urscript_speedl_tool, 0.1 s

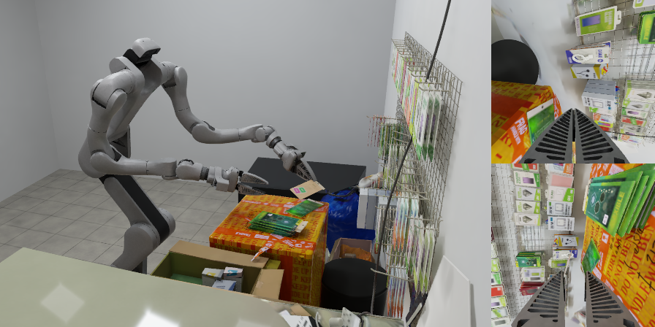R 75 749 1758, 97 24 -1, -24 97 1, 38. L 298 756 1865, 59 43 -68, 29 -90 -31, 0. Camera 855, 0 34 94, 100 0 0

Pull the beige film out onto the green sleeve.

speedl(in_tool([0.001, 0.003, 0.006, 0.00, 0.00, 0.00]), a=5) # right
rq_move(171) # right
speedl(in_tool([0.005, 0.000, 0.000, 0.00, 0.00, 0.00]), a=5) # left
rq_move(255) # left
